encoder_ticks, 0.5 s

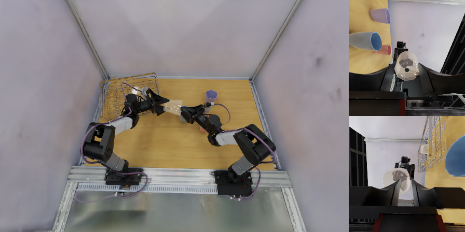R joints 34 92 27 70 -12 93, 313 -15 210, 70 71 8, 4 8 -100, 33. L joints -13 88 41 45 52 -90, 330 71 238, 42 -91 -3, 5 -1 100, 69. Camera -170 16 945, 52 1 -86, 3 -100 0
2432,3097,2359,2847,1916,3108,33,1903,3052,2515,2555,2642,1024,69

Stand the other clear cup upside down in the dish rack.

2296,2932,2367,2551,1736,2978,34,1957,3016,2607,2291,2685,1194,28
